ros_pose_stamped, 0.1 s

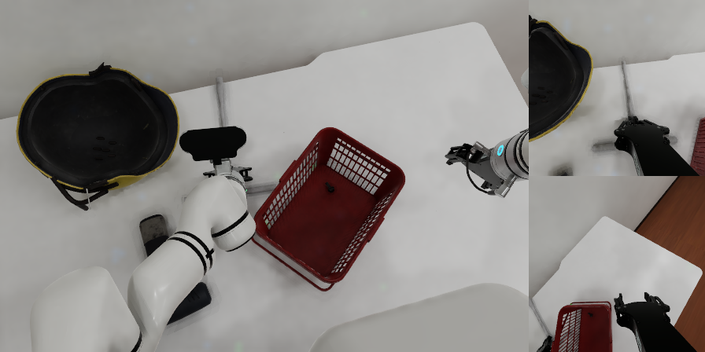R 295 -319 172, 26 -15 -95, -78 -62 -12, 61. L 465 51 15, 53 -7 -84, -14 -99 0, 9. Camera 123 71 821, 36 -10 -93, -27 -96 0
right_pose: {position: {x: 0.2953, y: -0.3186, z: 0.1723}, orientation: {x: 0.887, y: -0.437, z: 0.151, w: 0.008}}
right_gripper: {position: 0.0613}
left_pose: {position: {x: 0.4650, y: 0.0508, z: 0.0153}, orientation: {x: 0.957, y: -0.070, z: 0.279, w: 0.018}}
left_gripper: {position: 0.0089}

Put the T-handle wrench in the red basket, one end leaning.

right_gripper: {position: 0.0620}
left_pose: {position: {x: 0.4644, y: 0.0520, z: 0.0153}, orientation: {x: 0.959, y: -0.071, z: 0.275, w: 0.019}}
left_gripper: {position: 0.0000}
